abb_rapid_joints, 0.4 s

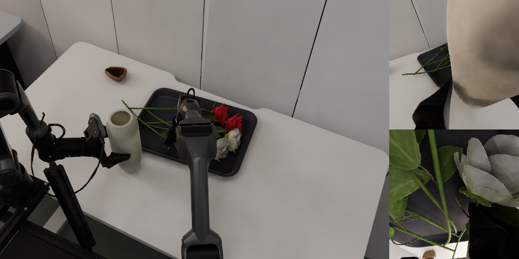R joints 27 139 -99 11 51 117, 389 -21 33, -1 20 -98, -100 9 3, 4. L joints -48 101 -7 1 -62 -1, 243 91 135, 69 -59 -43, -65 -76 1, 93. Camera -374 -452 1205, 56 27 -78, 43 -90 0
T_ROB_R: MoveAbsJ [26.9,138.6,-99.5,11.1,50.8,117.1], vmax, fine, tool0;
T_ROB_R: g_MoveTo 3.7;
T_ROB_L: MoveAbsJ [-48.4,100.6,-7.1,0.8,-62.0,-0.6], vmax, fine, tool0;
T_ROB_L: g_MoveTo 93.4;

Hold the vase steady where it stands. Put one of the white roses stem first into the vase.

T_ROB_R: MoveAbsJ [27.7,130.4,-105.0,1.5,60.6,112.2], vmax, fine, tool0;
T_ROB_R: g_MoveTo 0.0;
T_ROB_L: g_MoveTo 52.4;
